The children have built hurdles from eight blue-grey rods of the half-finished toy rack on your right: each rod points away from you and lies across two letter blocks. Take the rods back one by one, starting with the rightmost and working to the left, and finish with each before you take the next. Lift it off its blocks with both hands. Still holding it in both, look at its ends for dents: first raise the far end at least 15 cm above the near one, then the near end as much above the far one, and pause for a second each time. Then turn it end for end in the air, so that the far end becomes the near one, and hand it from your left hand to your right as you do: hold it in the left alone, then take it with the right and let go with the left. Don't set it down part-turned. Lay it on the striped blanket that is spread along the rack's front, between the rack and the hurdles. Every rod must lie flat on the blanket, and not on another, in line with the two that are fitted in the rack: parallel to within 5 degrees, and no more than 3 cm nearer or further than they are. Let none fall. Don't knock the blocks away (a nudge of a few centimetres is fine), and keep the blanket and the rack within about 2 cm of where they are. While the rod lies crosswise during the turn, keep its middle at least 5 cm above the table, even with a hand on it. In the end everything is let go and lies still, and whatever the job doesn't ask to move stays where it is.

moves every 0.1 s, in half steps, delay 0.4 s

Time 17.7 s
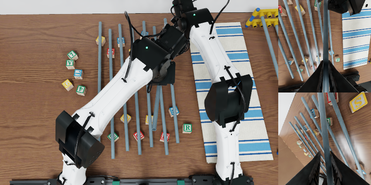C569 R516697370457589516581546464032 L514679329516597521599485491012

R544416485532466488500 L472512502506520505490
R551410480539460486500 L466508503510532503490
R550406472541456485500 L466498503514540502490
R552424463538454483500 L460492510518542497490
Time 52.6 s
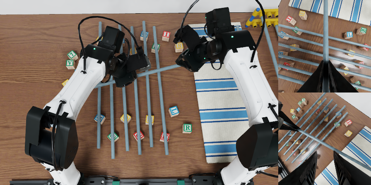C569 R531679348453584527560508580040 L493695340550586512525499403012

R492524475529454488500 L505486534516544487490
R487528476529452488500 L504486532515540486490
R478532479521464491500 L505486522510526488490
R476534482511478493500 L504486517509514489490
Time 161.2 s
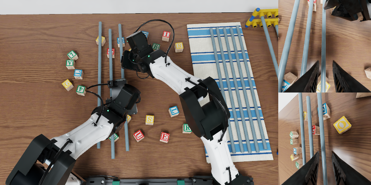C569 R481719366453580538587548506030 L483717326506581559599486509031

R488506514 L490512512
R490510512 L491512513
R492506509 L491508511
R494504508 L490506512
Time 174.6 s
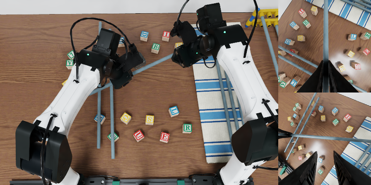C569 R529678350457586527574516565039 L488692338543588522545501411012

R506510466529450493500 L530484536516556482490
R500514469529450493500 L531484534514554483490
R495516469528450495500 L530484533514552483490
R491518471528450495500 L530484533514546483490
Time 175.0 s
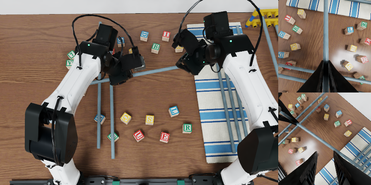C569 R531680346455585528557502582039 L490696341550586509518500402012

R485520474528450495500 L527486531513542485490
R478524479521462497500 L522486524510528485490
R476526482511474499500 L517486517507516485490
R474526481503486503500 L513484509503508487490
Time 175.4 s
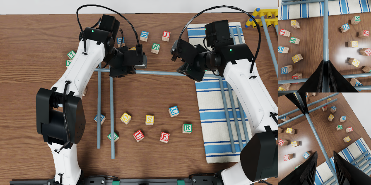C569 R531684344453583530535487593039 L493696346553585499492503400012

R474528481500490503500 L512482508502502489490
R477530481496494505500 L512484508500500487490
R482528482495496503500 L510486506499500489490
R485528484493498502500 L509488505499500489490
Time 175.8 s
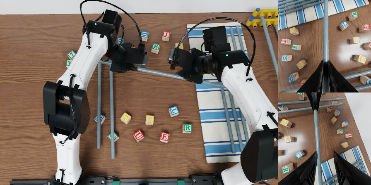C569 R529688345451581531521476595039 L494696348554584495480507402012

R487532484490498502500 L506492505501500493490
R489536485490500502500 L504498501
R489538485490500502500
R490534484489500501500
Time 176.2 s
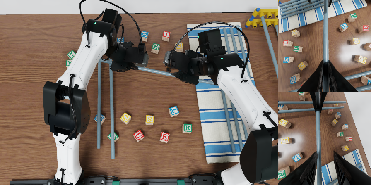C569 R526690345449580532519474595039 L495695348557582495480508402012

R494528482489502501500
R497526485489502501500
R497522485490502502500
R497522485490502502500
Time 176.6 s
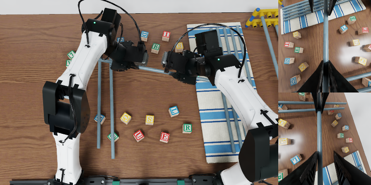C569 R524691345449580532518473595039 L496694348558581495480508402012

R499522483490502502500
R499518486492500501500
R498512490
R497506495
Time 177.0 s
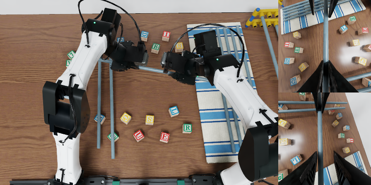C569 R524692345449580531519474595039 L496694348558581495480508402012

R497502495
R498500496
hold
hold
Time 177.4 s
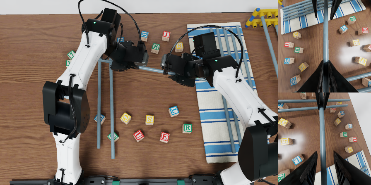C569 R524694344449581530519477595039 L496694348558581495480508402012

hold
hold
hold
hold
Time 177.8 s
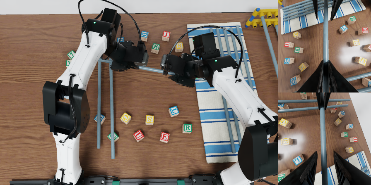C569 R524694343449581529519478596039 L496694348558581495480508402012

R500500500500500500460
R500500500500502500460
R502500501500502500486
R502500501500500500489
R502500501500500500489
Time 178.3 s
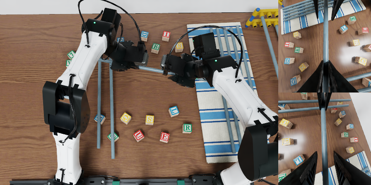C569 R524695343449581529519478596014 L496694348558581495480508402012

R502500501500500500489
hold
hold
L498500499499500502514
L497500500499500502513
L497500500499498502510
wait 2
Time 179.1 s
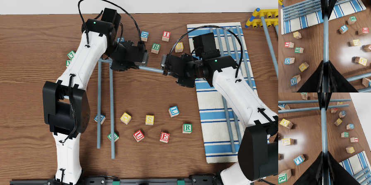C569 R524695343449581528519478596012 L496694348558581495480508402013

hold
L494490500500500500516
L489480501500500500516
L472460499500494497508
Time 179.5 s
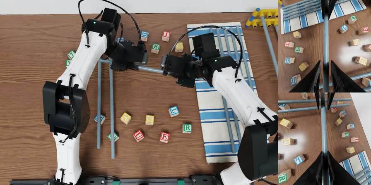C569 R524695343449581528519479596012 L495695349558581495480509402023

R502496501502502501490 L457448500500486497500
R513496498502510501490 L443436493501472496500
R522498495500518503490 L439418485504460493500
R535494493499528504490 L438414465502452491500
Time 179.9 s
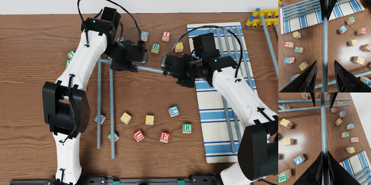C569 R524695343449581528519479596012 L495692348557582494481507402039

R548480496502536504490 L440424456499448492500
R558472500503544505490 L444448449494446492500
R564474499502548504490 L445468445491446492500
R568480498499550504490 L447482442488446492500
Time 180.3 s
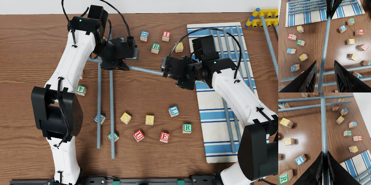C569 R525698341449582527523483596012 L485685347558581504498506400039

R571482497499554504490 L447488442490444494500
R574482497499556504490 L453496441490444494500
R576482494499558504490 L456504441490444494500
R578482495499558504490 L460514445490444494500
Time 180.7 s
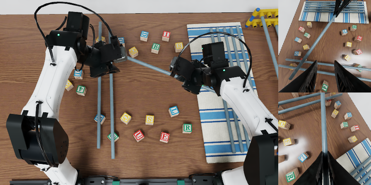C569 R534697339453581536543486589012 L476679339558579518524504403039

R579484497499558504490 L463522448490444494500
R579490497500558503490 L469532450490442494492
R580498495500560503490 L471536451490442494492
R580510492499560504490 L477542454490440494495
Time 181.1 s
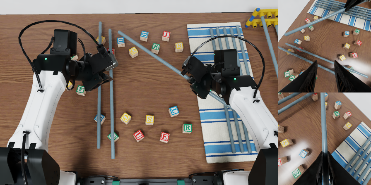C569 R544697337461581543565491575012 L470680332554578531549501413039

R580518492499560504490 L482548456490440494500
R577528493499558504490 L490554460490440494500
R575534493499556502490 L493558462487442494500
R572542490499552502490 L496560468487440494500
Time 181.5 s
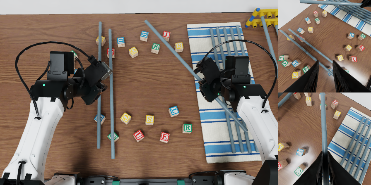C569 R555698335472582550583495555012 L466685325546578543571498429032

R569548490500550500490 L495562472490438494500
R566554491497546500490 L497562476491438495500
R560560491497542500490 L494562479493438496500
R545546494496530499490 L490542487494452498500
